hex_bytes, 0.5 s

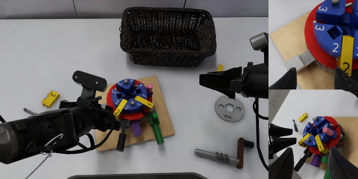R 160 452 285, -82 45 35, 57 63 53, 39. L -75 570 268, 22 80 55, 94 -1 -35, 39. Camera 698, 1 87 50, 100 -1 0

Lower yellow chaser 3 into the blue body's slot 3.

8008008008008008009A587654C92FA0963F45F993
